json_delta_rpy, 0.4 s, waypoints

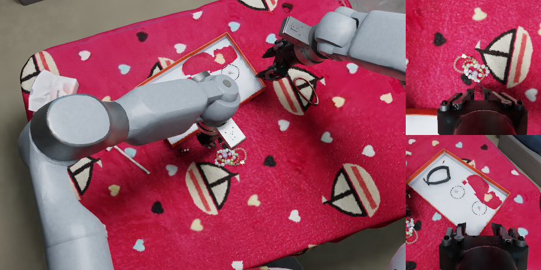R 557 -172 136, 22 38 -90, 86 -50 0, 51. L 405 -31 48, -9 -4 -100, -41 91 0, 17. Camera 132 61 1302, 24 -5 -97, -20 -98 0

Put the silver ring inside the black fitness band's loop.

{"right": {"position": {"x": -0.2, "y": -0.1, "z": 0.0}}, "left": {"position": {"x": 0.2, "y": -2.1, "z": 10.1}, "rotation": {"roll": -0.2, "pitch": 0.0, "yaw": 0.1}, "grip": 0.09}}
